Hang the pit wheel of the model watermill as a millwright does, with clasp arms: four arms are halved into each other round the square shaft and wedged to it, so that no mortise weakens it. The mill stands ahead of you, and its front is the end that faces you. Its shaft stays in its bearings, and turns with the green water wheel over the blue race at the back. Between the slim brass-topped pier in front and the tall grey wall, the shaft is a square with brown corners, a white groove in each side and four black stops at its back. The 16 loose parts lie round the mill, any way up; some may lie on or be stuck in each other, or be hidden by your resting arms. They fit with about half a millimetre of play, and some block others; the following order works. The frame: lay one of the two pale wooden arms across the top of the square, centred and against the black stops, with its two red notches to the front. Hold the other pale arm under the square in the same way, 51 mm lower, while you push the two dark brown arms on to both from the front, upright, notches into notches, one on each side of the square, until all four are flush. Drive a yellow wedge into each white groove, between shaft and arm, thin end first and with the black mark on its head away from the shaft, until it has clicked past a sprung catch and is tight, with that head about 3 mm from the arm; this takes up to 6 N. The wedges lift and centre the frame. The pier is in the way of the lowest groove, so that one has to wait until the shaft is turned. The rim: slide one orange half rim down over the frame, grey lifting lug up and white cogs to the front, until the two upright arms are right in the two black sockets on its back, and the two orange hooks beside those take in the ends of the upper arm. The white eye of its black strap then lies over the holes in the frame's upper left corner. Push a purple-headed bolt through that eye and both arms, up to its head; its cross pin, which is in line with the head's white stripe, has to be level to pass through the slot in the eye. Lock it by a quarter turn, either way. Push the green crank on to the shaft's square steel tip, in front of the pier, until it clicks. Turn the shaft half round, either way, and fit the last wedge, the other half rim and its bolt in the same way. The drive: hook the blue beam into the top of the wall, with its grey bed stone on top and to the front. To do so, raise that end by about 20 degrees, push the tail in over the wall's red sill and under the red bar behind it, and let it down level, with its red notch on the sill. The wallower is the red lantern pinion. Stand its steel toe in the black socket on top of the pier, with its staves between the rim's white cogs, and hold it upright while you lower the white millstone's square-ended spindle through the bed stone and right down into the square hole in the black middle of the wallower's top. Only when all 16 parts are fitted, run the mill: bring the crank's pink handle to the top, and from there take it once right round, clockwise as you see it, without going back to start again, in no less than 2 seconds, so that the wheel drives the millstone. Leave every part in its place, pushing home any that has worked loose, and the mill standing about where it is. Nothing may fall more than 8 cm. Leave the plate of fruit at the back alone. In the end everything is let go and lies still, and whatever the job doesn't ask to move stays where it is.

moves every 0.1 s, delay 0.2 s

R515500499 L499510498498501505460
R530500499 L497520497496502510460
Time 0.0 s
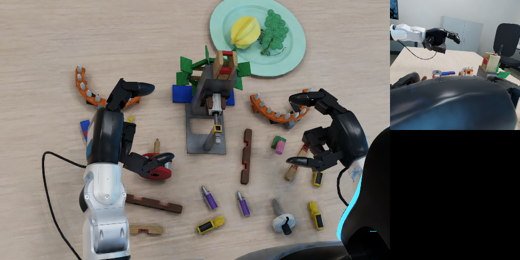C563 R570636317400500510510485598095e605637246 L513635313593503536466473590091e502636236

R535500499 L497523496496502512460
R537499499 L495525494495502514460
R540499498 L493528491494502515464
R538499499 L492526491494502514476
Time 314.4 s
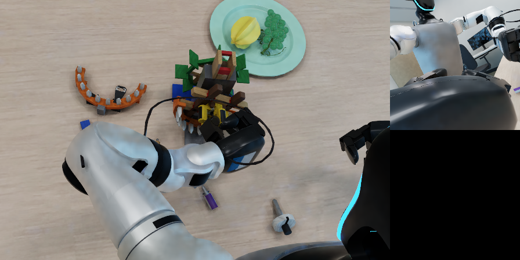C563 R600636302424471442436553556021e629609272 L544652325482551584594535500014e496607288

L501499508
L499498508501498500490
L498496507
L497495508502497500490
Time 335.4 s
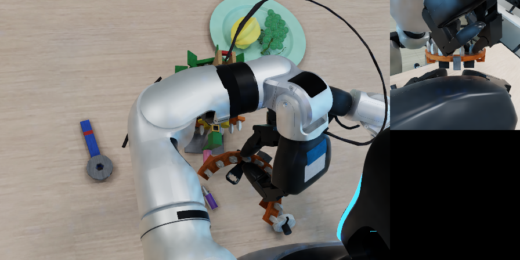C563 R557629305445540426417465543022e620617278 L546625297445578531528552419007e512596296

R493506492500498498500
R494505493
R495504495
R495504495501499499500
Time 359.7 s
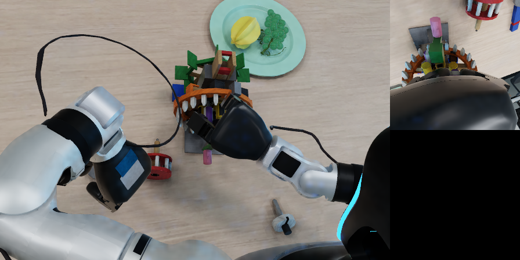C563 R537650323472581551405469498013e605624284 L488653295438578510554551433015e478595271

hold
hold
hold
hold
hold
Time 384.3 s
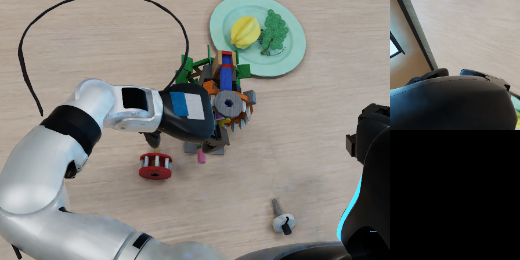C563 R612637317559563550426567501017e633581262 L522644307505598479600494495068e480603273

L486525501497498503500
L489521502
L493521500
L494521499
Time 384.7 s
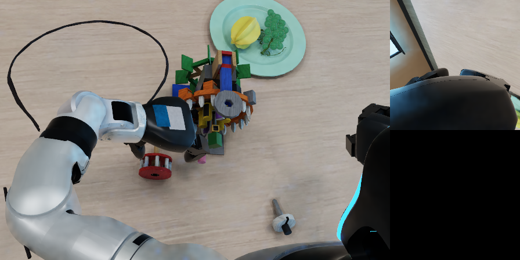C563 R612637317559563550426567501017e633581262 L518655307503597476600496497068e482608273

L494520497
L495517496
L495515496
L496513497
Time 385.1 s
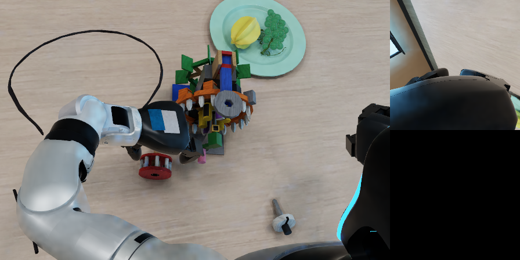C563 R612637317559563550426567501017e633581262 L517661308503597477600496497068e484611274

L496513497
L496513496
L496512497
L498508497
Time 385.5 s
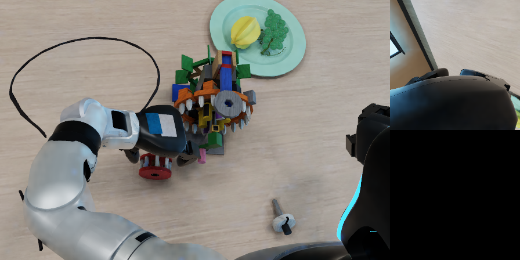C563 R612637317559563550426567501017e633581262 L516663308503597476600496498068e485612275

L498506497
L498503497
L499503497
L499503497
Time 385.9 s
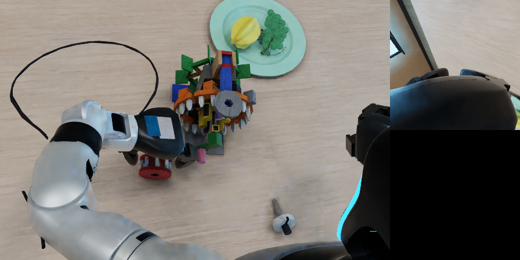C563 R612637317559563550426567501017e633581262 L516665307503597476600496498068e485613275

L499503497
L499503497
L499502498
hold
hold
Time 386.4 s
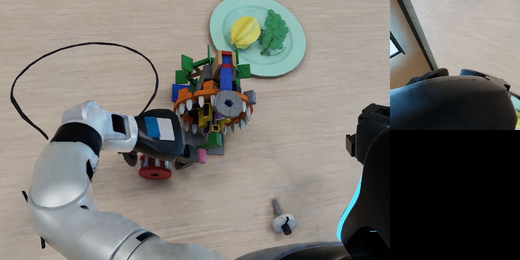C563 R612637317559563550426567501017e633581262 L516665307502597475600497497068e485613275

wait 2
L500507498
L500513496
L499515496
L499513497
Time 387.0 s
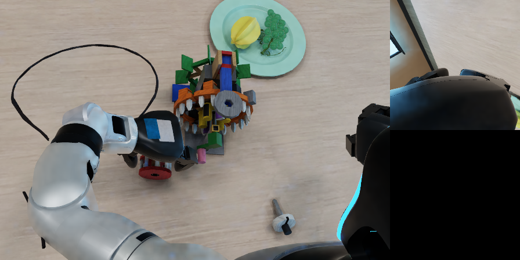C563 R612637317559563550426567501017e633581262 L516667306503597474600497497068e486613275

L499510498500500501500
L499509498
L499508498
L499508498
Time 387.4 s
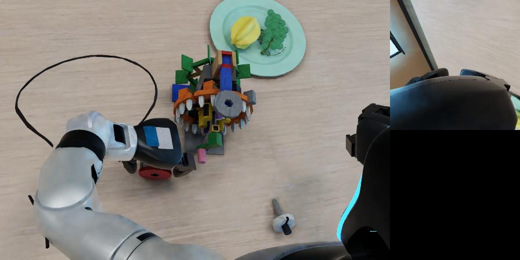C563 R612637317559563550426567501017e633581262 L516671305502597475600497497068e487615275

L499508498500501501500
L499506498
L499504499
hold
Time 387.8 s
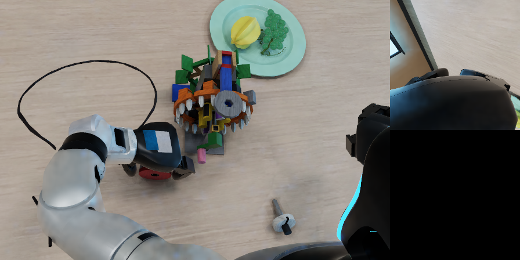C563 R612637317559563550426567501017e633581262 L516674304501597474600498496068e487616275

hold
L500500500500500500460
L500500500500500500460
L500500500500500500460
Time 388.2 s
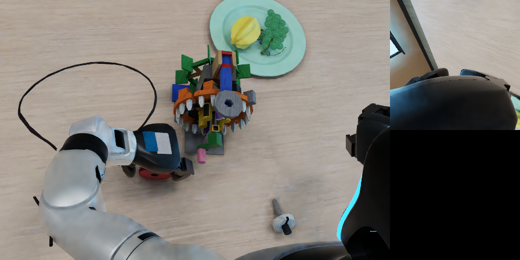C563 R612637317559563550426567501017e633581262 L516674304501597474600498496062e488616275

L500500500500500500460
L500500500500500500460
hold
hold
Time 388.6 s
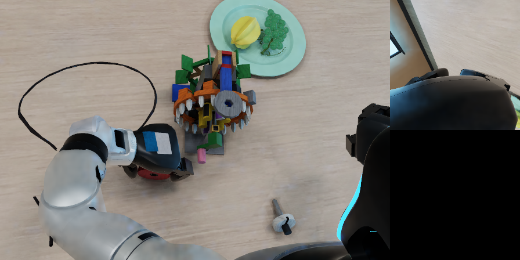C563 R612637317559563550426567501017e633581262 L516674304501597474600498496062e487616275

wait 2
L500488500
L500475500
L502467499498495494490
L502468498496491489490
L500471498495487485490
L497471498495485484490
